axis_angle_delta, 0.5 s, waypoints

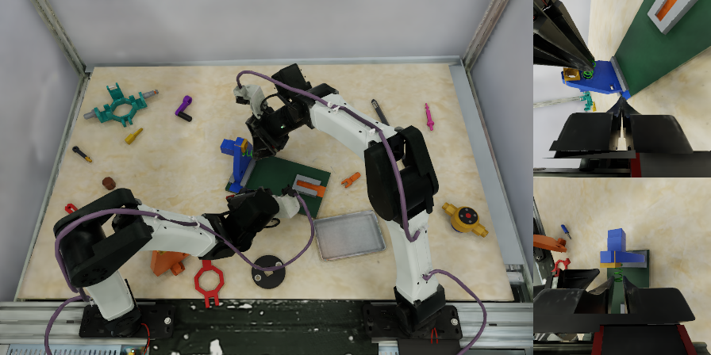R 376 26 104, 2 73 -68, 89 -32 -31, 17. L 293 52 58, 86 -17 -48, -51 -36 -78, 0. Camera -167 -35 953, 49 4 -87, 1 -100 -4

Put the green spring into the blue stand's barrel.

right position: 0.3 1.6 0.0; rotation: 1.00 0.02 0.01 0.4; gripper: 0.0
left position: 0.0 0.0 0.0; rotation: -0.99 -0.11 -0.12 0.5
